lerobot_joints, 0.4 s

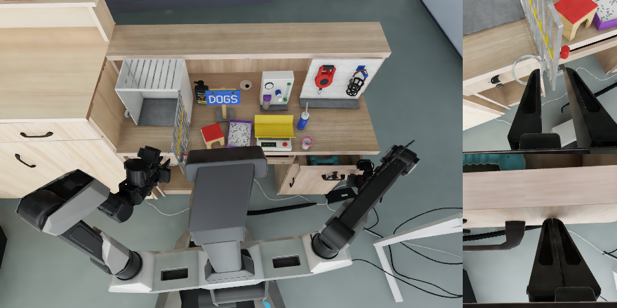R joints -51 161 -43 -69 35 -31, 278 -579 -70, 68 -7 -73, -12 -99 -2, 0. L joints -34 93 -8 -61 14 3, 287 181 232, 82 -30 -49, -38 -92 -7, 21. Camera -109 -16 997, 46 -3 -89, -10 -100 -2
{"right_j1.pos": -51.1, "right_j2.pos": 160.9, "right_j3.pos": -42.6, "right_j4.pos": -69.2, "right_j5.pos": 34.6, "right_j6.pos": -31.4, "right_grip.pos": 0, "left_j1.pos": -34.0, "left_j2.pos": 93.2, "left_j3.pos": -8.4, "left_j4.pos": -61.3, "left_j5.pos": 14.1, "left_j6.pos": 2.5, "left_grip.pos": 20}

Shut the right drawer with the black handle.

{"right_j1.pos": -45.0, "right_j2.pos": 159.4, "right_j3.pos": -52.2, "right_j4.pos": -61.8, "right_j5.pos": 31.1, "right_j6.pos": -27.1, "right_grip.pos": 0, "left_j1.pos": -34.0, "left_j2.pos": 93.2, "left_j3.pos": -8.4, "left_j4.pos": -61.3, "left_j5.pos": 14.1, "left_j6.pos": 2.5, "left_grip.pos": 21}
